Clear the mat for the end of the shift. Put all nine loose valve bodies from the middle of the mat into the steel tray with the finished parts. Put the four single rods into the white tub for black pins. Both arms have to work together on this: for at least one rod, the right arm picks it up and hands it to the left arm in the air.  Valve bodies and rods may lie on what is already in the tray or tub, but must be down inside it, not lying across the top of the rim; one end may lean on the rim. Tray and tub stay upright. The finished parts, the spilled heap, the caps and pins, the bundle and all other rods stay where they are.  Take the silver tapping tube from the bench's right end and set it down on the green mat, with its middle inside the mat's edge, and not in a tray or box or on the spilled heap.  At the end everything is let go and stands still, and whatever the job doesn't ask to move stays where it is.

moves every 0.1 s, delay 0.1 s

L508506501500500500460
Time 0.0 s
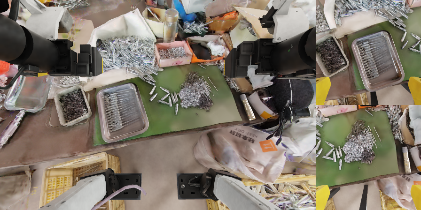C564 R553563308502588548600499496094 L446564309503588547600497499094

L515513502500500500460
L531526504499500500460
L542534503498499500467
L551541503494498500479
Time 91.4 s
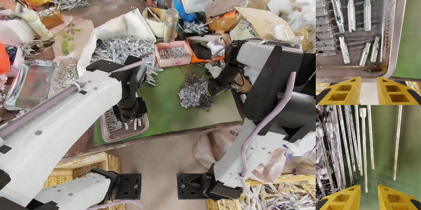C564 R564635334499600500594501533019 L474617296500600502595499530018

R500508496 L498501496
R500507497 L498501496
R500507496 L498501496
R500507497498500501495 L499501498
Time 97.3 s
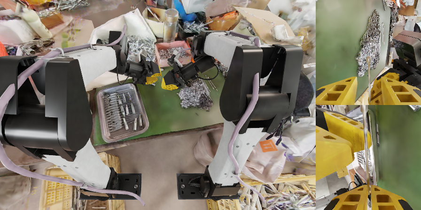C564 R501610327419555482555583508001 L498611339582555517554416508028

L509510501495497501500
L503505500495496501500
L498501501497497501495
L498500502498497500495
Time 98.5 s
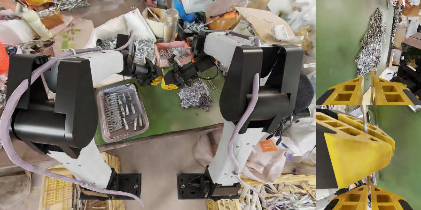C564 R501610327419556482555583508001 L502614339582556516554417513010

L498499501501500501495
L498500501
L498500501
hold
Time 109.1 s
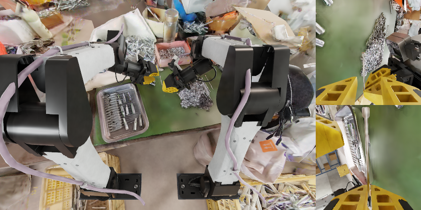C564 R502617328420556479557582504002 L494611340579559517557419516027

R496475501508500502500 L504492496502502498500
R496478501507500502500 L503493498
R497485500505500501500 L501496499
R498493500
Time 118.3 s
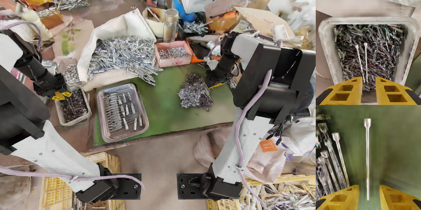C564 R563637345499600499596501528022 L400621321503600496587499549015

R500503499499501500495 L497483505504500503500
R500502499499501500494 L498487504504500503500
R499502499499500500494 L498490502502500502500
R498502499499500501494 L499494501
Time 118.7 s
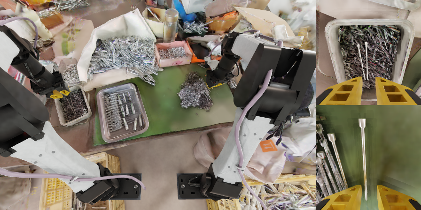C564 R564637345499600499596501527015 L399618321501600499587499549015

R497502499499500501495
R497502499499499501495
R497502499499499501495 L501502500
R497502499499499501495 L501502500
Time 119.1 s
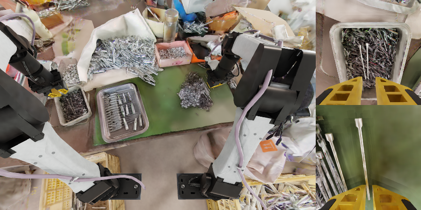C564 R564637345500600499597501526004 L399616322500600500587500549015

R497502499 L501502500
R497502500 L501502500
R497502500 L501502500
R497502500
R498502500499499501507
R498502500
R498502500
R498502501
R498502500
R498502500
R497502500
R497502500
R498502500
R498502500
R498502500
R498502500
R497502500
R498502500
R498502500
R497502500
R498495502501499500500 L510500501500500500513
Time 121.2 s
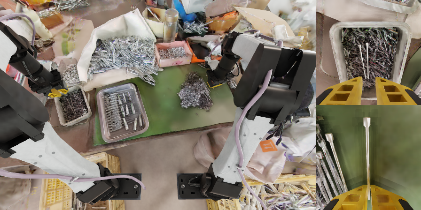C564 R564637345500600499597501526002 L399616322500600500587500549015

R498489504503499500500 L519499503500500499513
R499480506506499499500 L541497506500500498507
R499471507508499499500 L559492509502501496500
R499464508509499498500 L573486512506502489500
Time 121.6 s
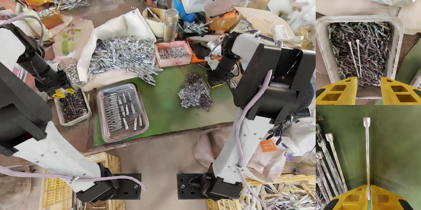C564 R564637345500600499597501526002 L403618322502600497587500549027

R500456509511499498500 L578480513511503482500
R495445508511500499500 L581480514513504475500
R490436506510500500500 L585482514514505469500
R475440503508500508500 L588483515514506466500
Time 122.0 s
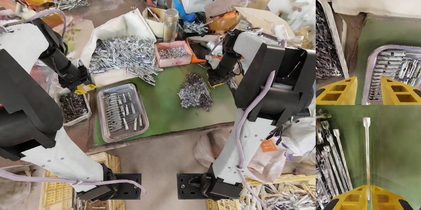C564 R564633343499600498597502526002 L429615326518598502589483542027

R461445504507501516500 L590482515515507464500
R441452499504501525500 L592479515515508464500
R427456497503502530500 L592476514515508463500
R419457495502503534500 L592474512514508462500
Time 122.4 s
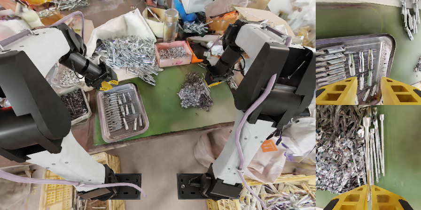C564 R553625339481598491595520523002 L454614332547587511582451530027

R416458493501503536500 L591473510512508462500
R415459488499504538500 L587476507509507467500
R414460483497504539500 L582479504505505472500
R416459482497504539500 L564486499500502480500
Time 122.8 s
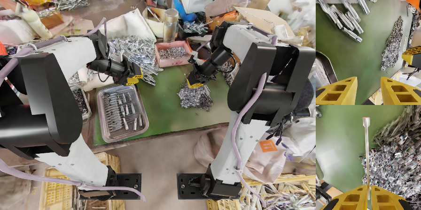C564 R532622335453587486585549517002 L477612338570569518568428514027

R420458483497504538500 L547491495496500487500
R435459489500503530500 L526492494495499492500
R450461495503503522500 L513492494497499494500
R470464500506503514500 L507492495499500495500
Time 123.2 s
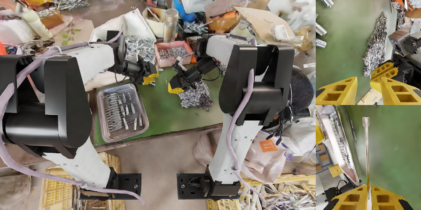C564 R507619327425562477563578505002 L494612340579559517558420512027

R483467501507502509500 L505492495500501496500
R491470502508501506500 L505491495500501496500
R493473502508500504500 L505491495501501496500
R494475502508500503500 L505492495501501496500
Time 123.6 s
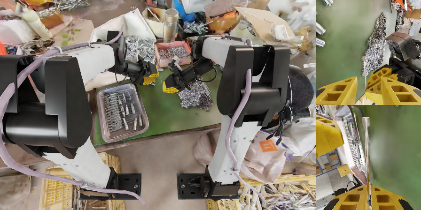C564 R503617327420556479557582502002 L494612339579559517557419514027

R495475502508500502500 L504493497501501497500
R495478501508500502500 L503493499
R497485500505500501500 L502496500
R498493499
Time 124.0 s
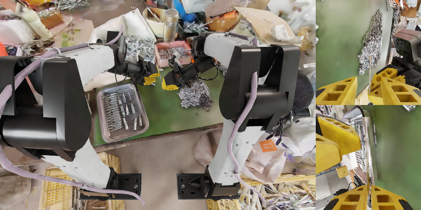C564 R502611328419555482555583507002 L495610338581556516554417514027

hold
hold
hold
hold
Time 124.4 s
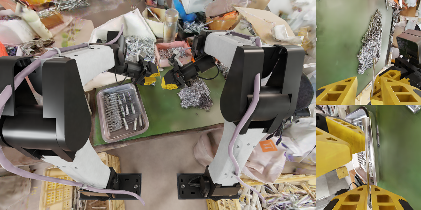C564 R501610328418555483555583508002 L496610338581556516554417513027

hold
L506503502
L512506504
L516510504
L516516502497499501500
L508518500495498502500
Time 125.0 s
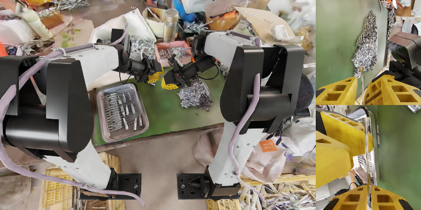C564 R501610328418555483555583508002 L500609340582554518553416508027

L502518499494498502500
L499516499495499502495
L499516499496499502495
L499515499496499502494
